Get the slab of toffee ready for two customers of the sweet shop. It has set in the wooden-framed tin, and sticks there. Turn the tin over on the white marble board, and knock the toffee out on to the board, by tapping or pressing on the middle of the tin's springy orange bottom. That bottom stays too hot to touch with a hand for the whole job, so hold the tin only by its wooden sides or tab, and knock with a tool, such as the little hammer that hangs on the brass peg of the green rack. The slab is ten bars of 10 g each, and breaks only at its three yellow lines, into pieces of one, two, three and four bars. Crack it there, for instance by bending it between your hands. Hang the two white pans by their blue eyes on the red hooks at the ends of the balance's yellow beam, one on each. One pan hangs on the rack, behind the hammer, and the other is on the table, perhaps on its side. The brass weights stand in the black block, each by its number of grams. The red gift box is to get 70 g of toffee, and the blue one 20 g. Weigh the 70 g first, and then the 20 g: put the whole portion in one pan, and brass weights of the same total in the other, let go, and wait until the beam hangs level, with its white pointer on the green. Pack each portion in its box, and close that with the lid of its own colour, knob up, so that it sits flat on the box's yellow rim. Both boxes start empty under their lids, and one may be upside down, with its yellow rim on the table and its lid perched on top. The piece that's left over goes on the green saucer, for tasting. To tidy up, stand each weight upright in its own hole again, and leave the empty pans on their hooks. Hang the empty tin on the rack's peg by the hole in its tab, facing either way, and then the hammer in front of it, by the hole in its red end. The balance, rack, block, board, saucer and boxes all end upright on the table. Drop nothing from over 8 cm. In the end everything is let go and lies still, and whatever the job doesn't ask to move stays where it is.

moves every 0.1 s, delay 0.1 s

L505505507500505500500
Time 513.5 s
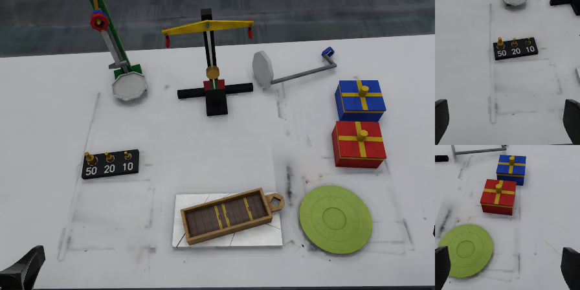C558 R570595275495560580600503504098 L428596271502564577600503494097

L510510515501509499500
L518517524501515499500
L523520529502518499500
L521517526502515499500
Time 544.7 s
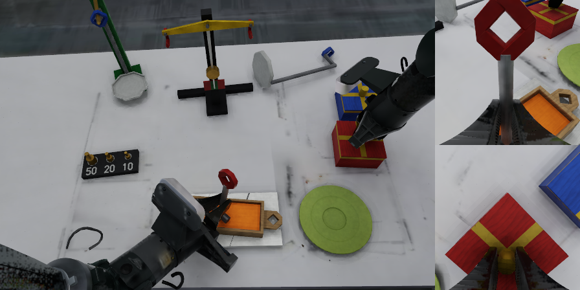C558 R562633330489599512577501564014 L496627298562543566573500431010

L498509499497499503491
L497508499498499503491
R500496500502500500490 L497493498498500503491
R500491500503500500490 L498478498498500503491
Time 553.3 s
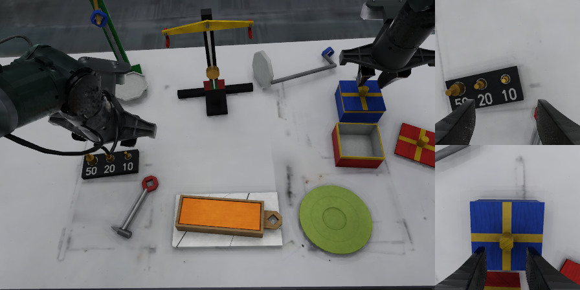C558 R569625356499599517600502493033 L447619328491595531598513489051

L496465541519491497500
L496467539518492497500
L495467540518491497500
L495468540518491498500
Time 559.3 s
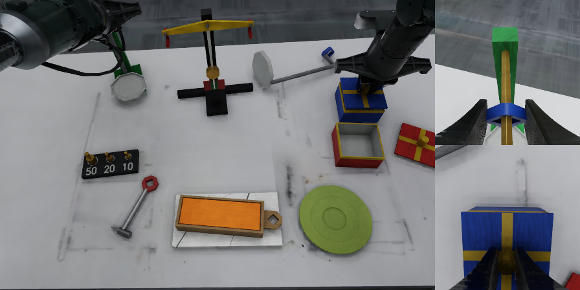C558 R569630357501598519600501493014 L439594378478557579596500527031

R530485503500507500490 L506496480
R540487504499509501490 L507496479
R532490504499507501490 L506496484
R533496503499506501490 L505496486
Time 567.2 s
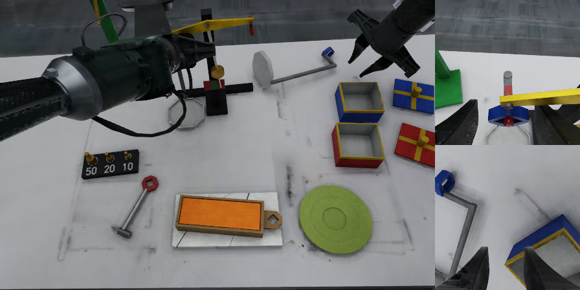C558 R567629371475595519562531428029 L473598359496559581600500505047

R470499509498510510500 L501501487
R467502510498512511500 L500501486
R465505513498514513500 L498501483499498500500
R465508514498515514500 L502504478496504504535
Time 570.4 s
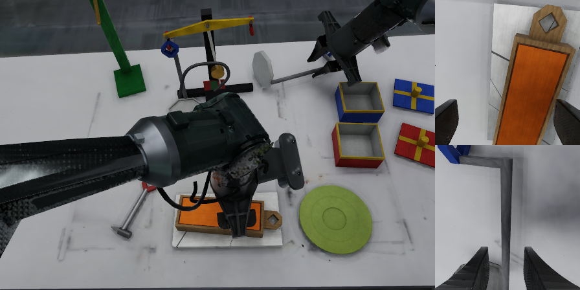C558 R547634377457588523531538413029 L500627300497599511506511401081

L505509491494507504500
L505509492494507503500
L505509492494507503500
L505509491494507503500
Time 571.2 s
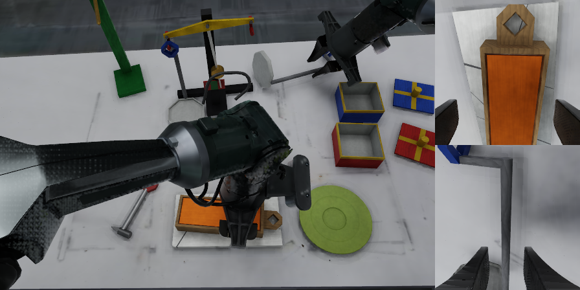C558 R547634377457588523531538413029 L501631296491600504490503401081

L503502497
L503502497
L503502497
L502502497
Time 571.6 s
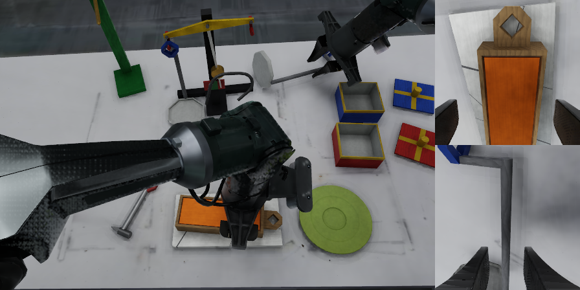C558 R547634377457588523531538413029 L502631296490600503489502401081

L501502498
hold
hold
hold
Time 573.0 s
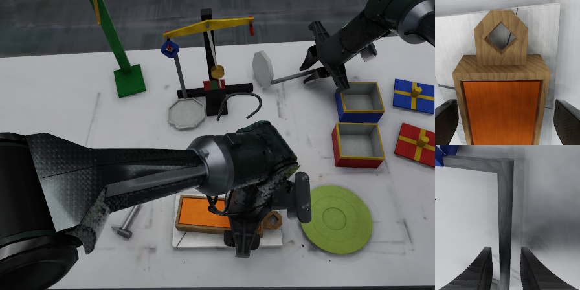C558 R544641379458588523531537413020 L502641294485599499489497401081

R498501502 L497503502
R499502500 L497503502
R500502499 L497503502
L497503501502500500486
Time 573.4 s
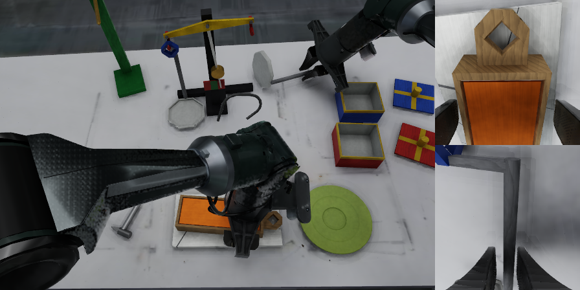C558 R543641380457587523531538413016 L501641294485599499489498401081

L498502500501500500486
L499501500501500500492
hold
hold
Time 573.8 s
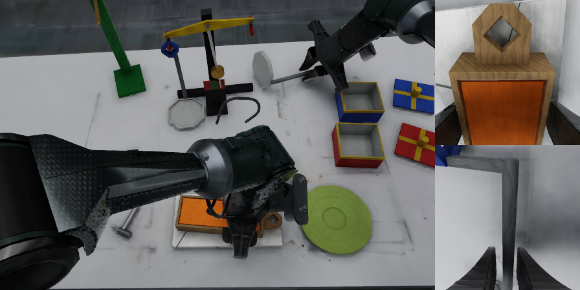C558 R543641380457588523531538413016 L501642294484599501489499401068

hold
R500500500500500500484
R500500500500500500484
R500500500500500500492
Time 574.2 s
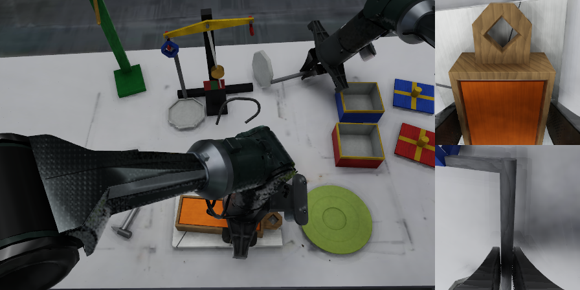C558 R543641380457588523531538413009 L501642294484599501489499401068

R500500500500500500492
R500500500500500500492
L501499500500500500481
L501499500500500500481
L500499500500500500490
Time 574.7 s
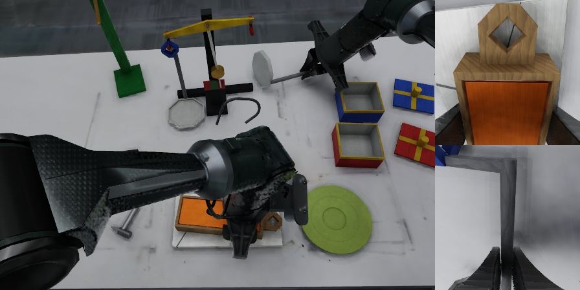C558 R543641380457588523531538413009 L501642294484599501489499401059

L501499501500500500490
L501499501500500500490
R500491499
R500482499
R499476502506497495492 L501496501
R499469505513495491492 L501492500
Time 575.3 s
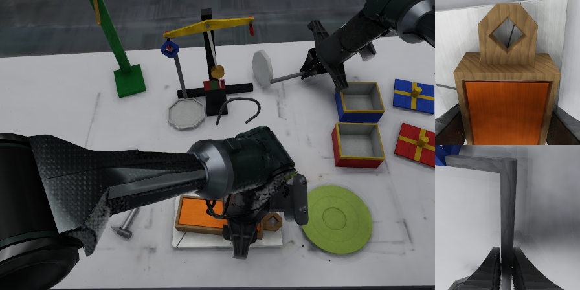C558 R543640379457588522530537412009 L501642294484599501489499401059

R498467507519493487492 L501489500
R498470509521492485492 L500486500
R498473510522492485492 L500482500
R499475510522492485492 L500478500
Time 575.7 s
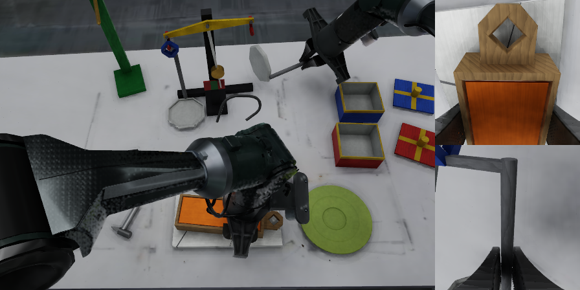C558 R542632380466588533541546421009 L501640295485599501489500401059

R499476511522492485492 L500475510499500497490
R499476512523491485492 L499474520499500494490
R498477512523491485492 L498482518499500495490
R498478512523490485492 L498490510499500497490
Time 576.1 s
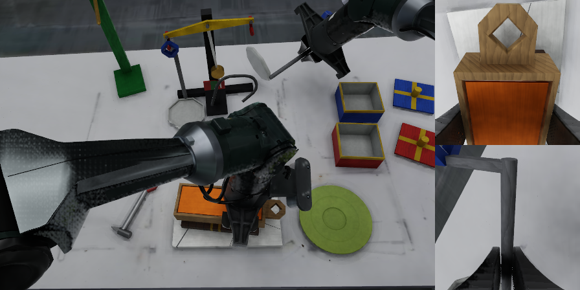C558 R541628382476584548555553436009 L501633298488599502489501401059

R499479512523490485492 L499496502
R499479512523490485492 L500497498
R499479512523489486492 L500497498
R499479512523489487492 L500497499
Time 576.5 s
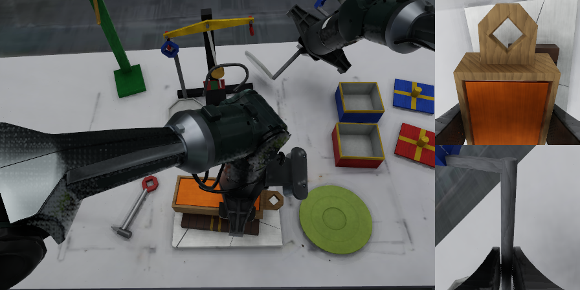C558 R540625384482576563570554454009 L501632300490599502489501401059

R500479512523488488492 L500497499
R500479511522487489492 L500498500
R500479511522486490492
R501479511522485489492
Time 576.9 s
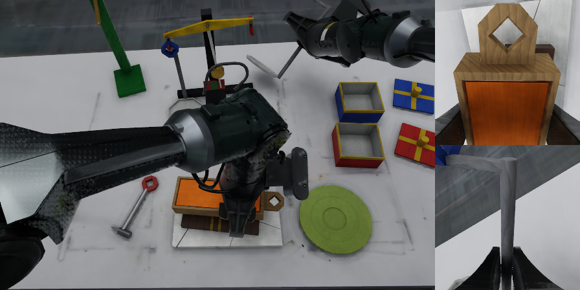C558 R540623387482564574582552474009 L501632300490599501489500401059

R504480512522485489492
R506481512522484489492
R506483511521483490492
R506487509520482490492
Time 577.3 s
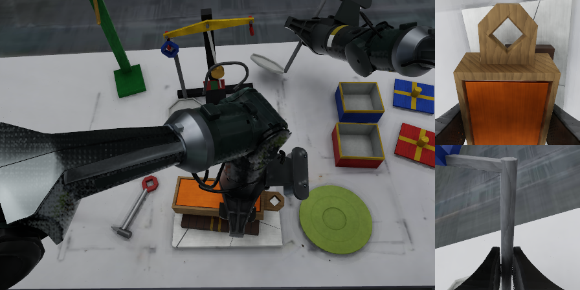C558 R541619390476550583589545499009 L501632300490599501489500401059

R506490508519482491492
R507491507518482491492
R507492506518481491492
R506492504518480491492
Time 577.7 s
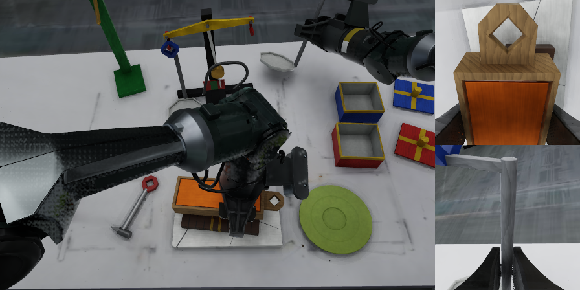C558 R544618393464538585591535523009 L501632300490599501489500401059

R506491504518480491492
R506489504518480491492
R506490503517481492492
R505491501516482492492
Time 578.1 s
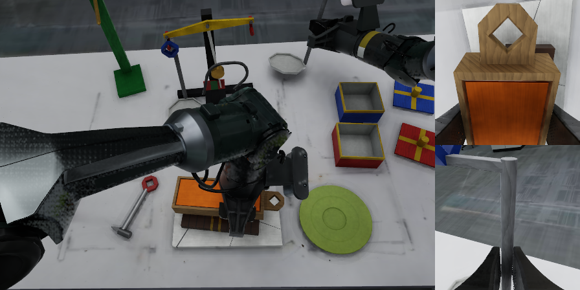C558 R547619395450529582587521545009 L501632300490599501489500401059

R503492500513485494492
R503494499513486494492
R504495499513486495492
R504496499512486495492
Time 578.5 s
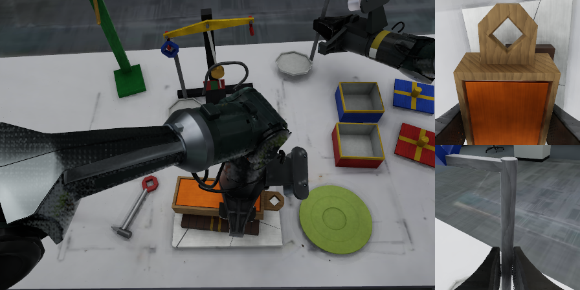C558 R549619395439523576579509560009 L501632300490599501489500401059

R503495498509490497492
R501494498506494498492
R499493498504497499492
R499492499503498500492
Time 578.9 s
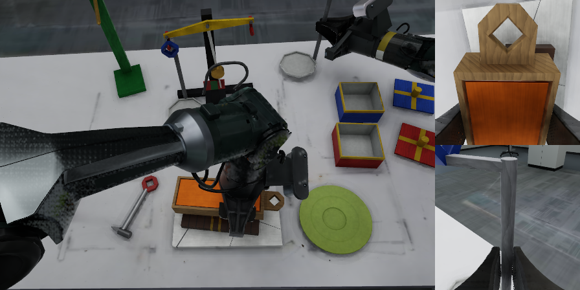C558 R550620395434520572574502567009 L501632300490599501489500401059

R499492499503498500492
R499492499503498500492
R500493499503499500492
R500495500
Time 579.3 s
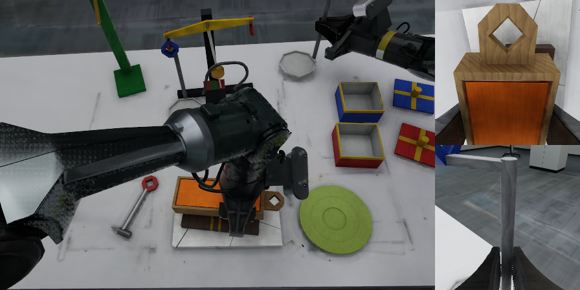C558 R550619395433519571573501568009 L501632300490599501489500401059

R501496500
R501497500
R501498500
R501498500
R500498501
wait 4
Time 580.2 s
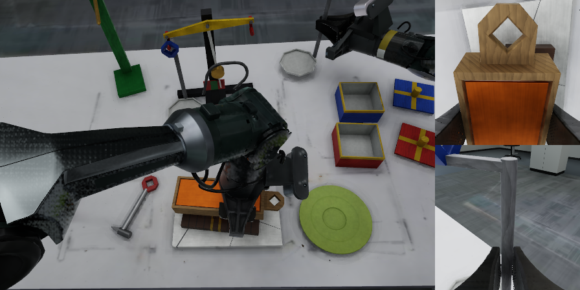C558 R550618395432518571573500569009 L501632300490599501489500401059

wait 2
R500505500500499500492 L493494505502497497490
R499510500 L486489509504494494490
R499513500500498500492 L478485516507490490490
R500516500 L473484522510487486490
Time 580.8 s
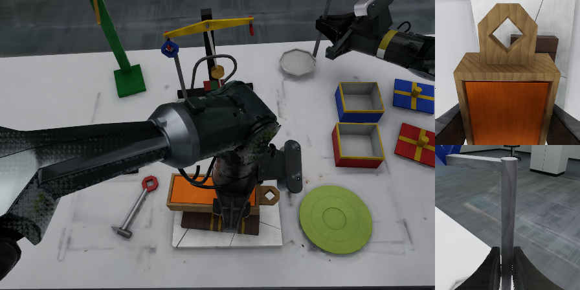C558 R550618395432518571572500569009 L498628302493600503492503400059

R501513500 L481490516508490489490
R501510500500498499492 L483491518508489489490
R501508500 L481491520509488487490
R501507500 L478489524511486485490
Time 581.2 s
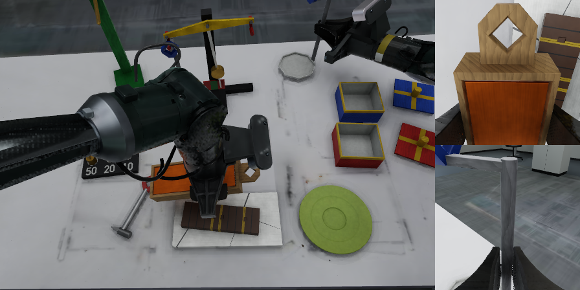C558 R550621395431517571572500570009 L491623308505599513505512401059

R500508499 L476488527512484484490
R500508498499499499520 L478489528513484484490
R500507498499499499520 L479489528513484483490
R500507498499499499515 L481490528513484483490
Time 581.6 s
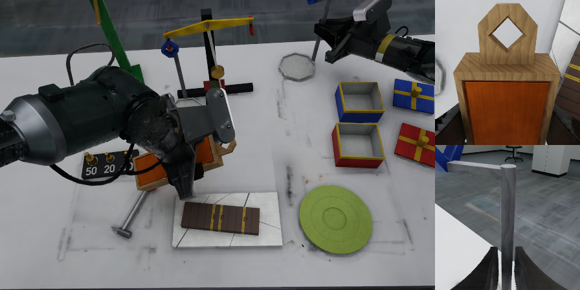C558 R550621395431517571572500570019 L482619316518595527525523406059

R500507499 L482490527513484483490
R509505490 L482489527514484484490
R517501482 L482489527514484484490
R517499481500508500500 L482489527515484485490
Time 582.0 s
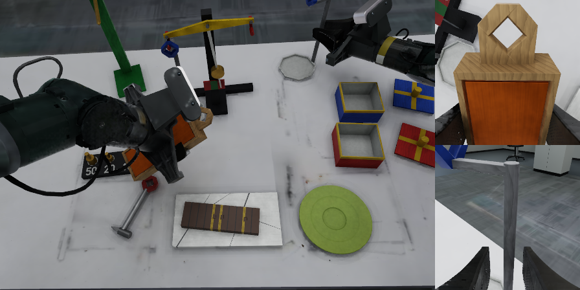C558 R551622394431518570571500570027 L475615324527586544546529416059

R511496484501516501500 L482489526515484485490
R505494489501523501500 L482489525515484485490
R500495493500525501500 L481488524515483485490
R498496496499525500500 L480488524515482486490
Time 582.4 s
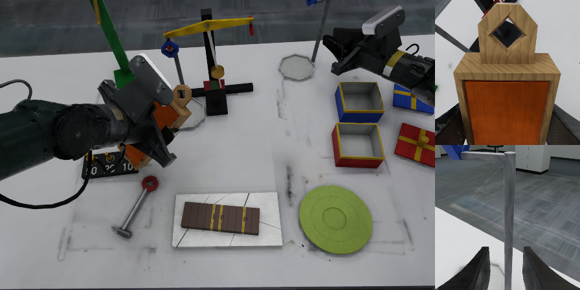C558 R555622388443517580581501558027 L469612332530574560564531430059

R497496498499525500500 L479488523515482486490
R497497498499524500500 L477489522515481486490
R496497498498523500500 L477491521515481486490
R495498498498522500500 L476493520515481488490
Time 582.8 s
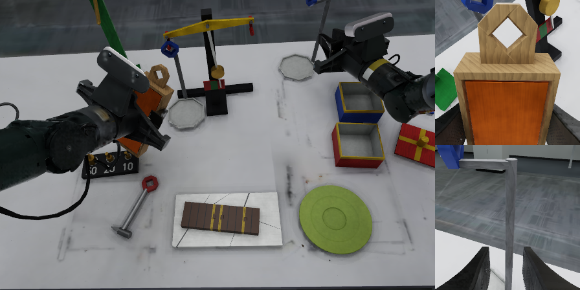C558 R553621387465517592594500535027 L463609339526560576581529449059

R495498498498521501500 L475496520515480488490
R495498497498521501500 L474497520514479488490
R495498497497520501500 L474497521514479489490
R495498496497520501500 L475498522514479490490
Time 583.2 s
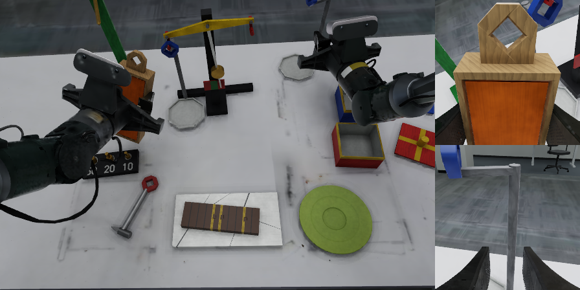C558 R551620387487518598599500513027 L456607345515545588593524472059

R495497497497520502500 L476499523513479490490
R496495499497520502500 L478499524514479490490
R497496499497521502500 L481496528515479490490
R499499499496520502500 L484494528515480490490
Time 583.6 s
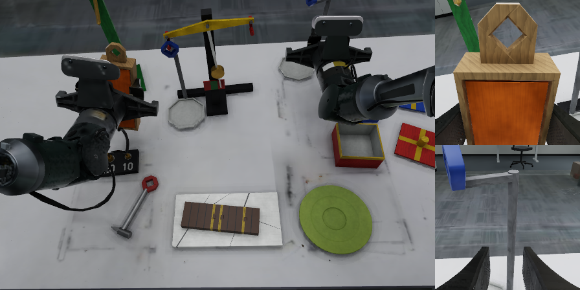C558 R550618387509519598600501490027 L448608352498533594599516497059

R500502499496518501500 L487493526513483492490
R501501500496515501500 L489495521511486494490
R501501499498510501500 L493496513509491496490
R500502499498505501500 L495497511508493497490
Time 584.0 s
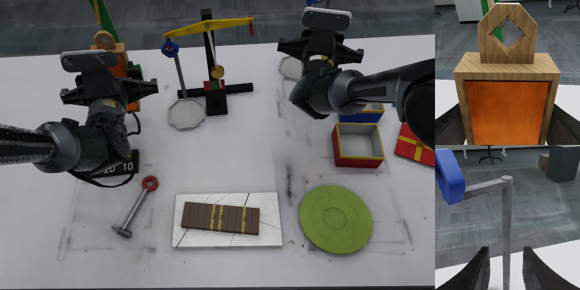C558 R550617388528522594596501471027 L444608360483524596598507516059

R499502498 L497497510507494498490
R498502499 L498496511506494498490
R497502499 L498496510506494498490
R496501499 L498497509506495499490
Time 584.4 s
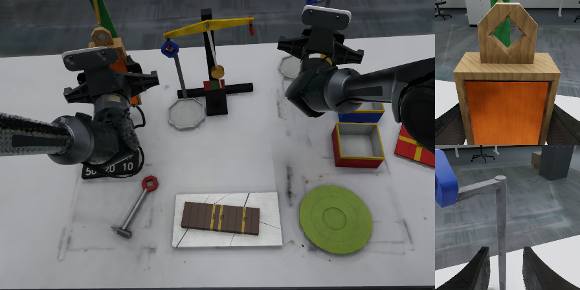C558 R551617388531523592595501468027 L443608364478520595597503522059

R496501499 L498497509506495499490
R497501499 L499497508506496499490
L499497505505497499490
L500496502504498500490
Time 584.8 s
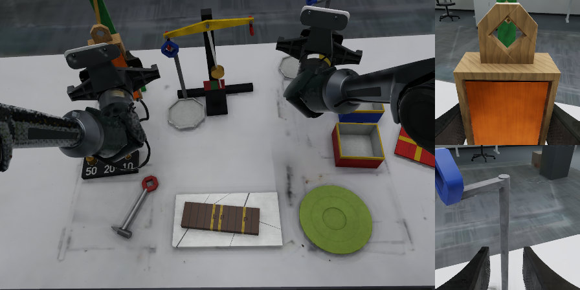C558 R550618387531523592595501468027 L442608367473518595596500527059

L500497500503499501490
L500497500503499501490
L500497500503499501490
L500496500503499501490
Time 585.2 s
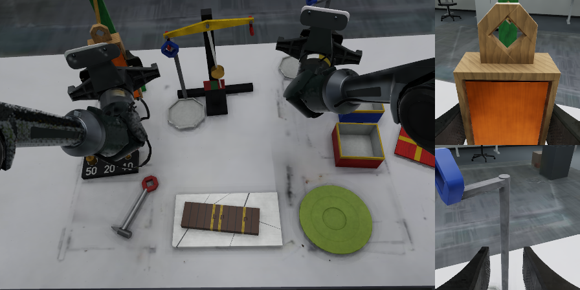C558 R550618387531523592595501468027 L442608367473518595596499528059

L500497500
L500498500
hold
hold
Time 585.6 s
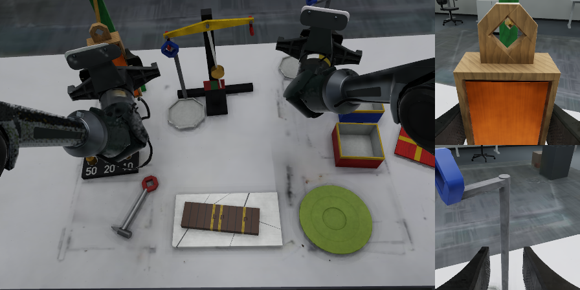C558 R550618387531523592595501468027 L442608367472515595596499528059

hold
hold
R503502507 L500499504
R505505515 L499499507
R507505520 L497499510
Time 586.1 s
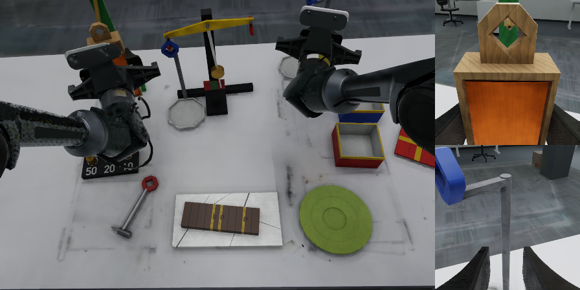C558 R549618388530523592595501469027 L442607367472515595596499529059

R509505521 L496501512
R509502518 L494502513
R507501516 L495503514
R505499511 L496502516498502502490
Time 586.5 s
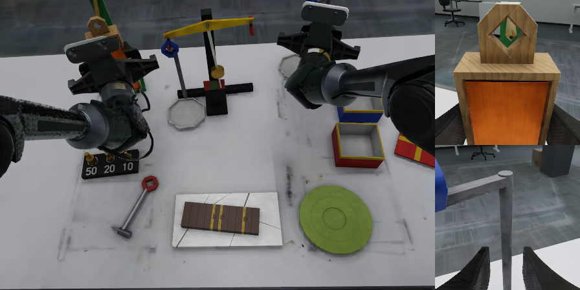C558 R551620394531524592595502468027 L441607371471514595595497530059

R503499507 L496502519498502502490
R502498504500499498489 L495501520498502502490
R502498503500499498488 L495501520498502502490
R502498502500500498493 L496502514498502502490
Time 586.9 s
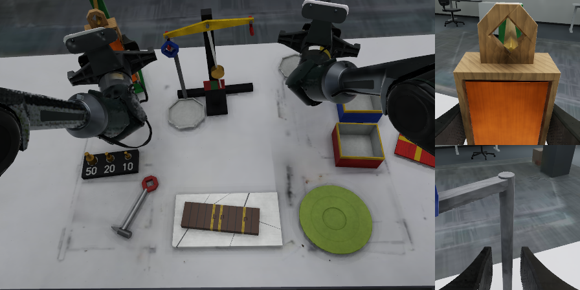C558 R552621395530524592595502468020 L439607377471514595595497530059

R502498502 L497502512498502501490
R502498502 L498502511
R502499501 L498501511
L498501510498502502490
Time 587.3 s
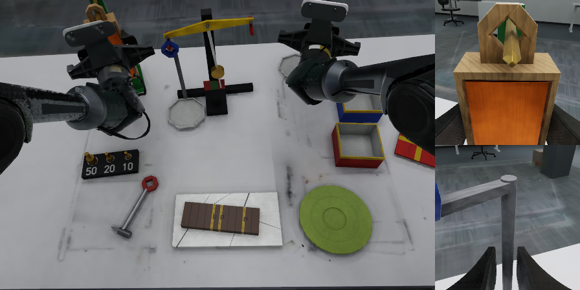C558 R552620396530524592595500469016 L438607380471514595595497530059

L499501507498502502490
R500499500501500500484 L499501507
R500499500501500500484 L498501508
R500499500501500500492 L498501508
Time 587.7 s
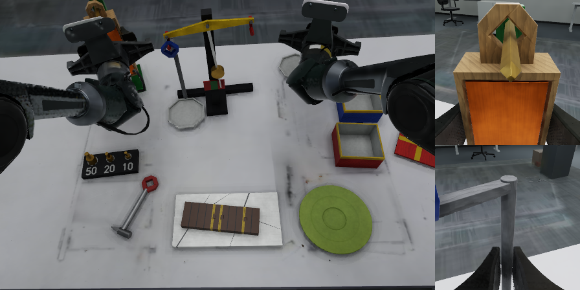C558 R552620396530524592595500469009 L437607383471514595596497529059

R501499500500500500492 L499501505
R501499500500500500492 L500502503
L500502502
L501502502
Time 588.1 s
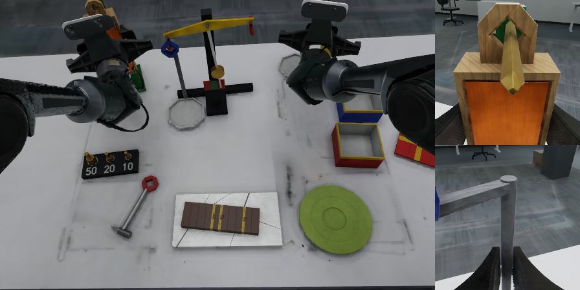C558 R552620396530524592595500469009 L437607384471515595596497529059

hold
hold
hold
L499500501
